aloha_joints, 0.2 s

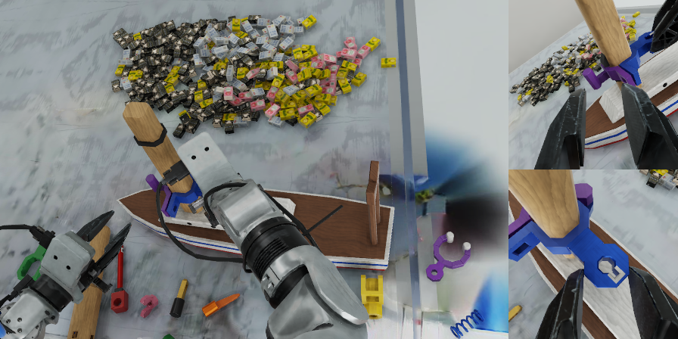R joints -49 -4 36 33 28 38 2, 366 42 103, 54 46 -70, 65 -76 0, 30. L joints 6 38 -14 10 -1 -28 -5, 291 161 146, 90 -41 -15, -43 -79 -45, 23. Camera 0 -198 717, 53 25 -81, 14 -97 -21
[0.103, 0.659, -0.253, 0.173, -0.026, -0.493, -0.083, 0.28, -0.849, -0.069, 0.635, 0.584, 0.482, 0.672, 0.032, 0.36]

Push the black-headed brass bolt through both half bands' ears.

[0.065, 0.730, -0.245, 0.389, 0.062, -0.773, -0.125, 0.28, -0.849, -0.069, 0.635, 0.584, 0.482, 0.672, 0.032, 0.00]
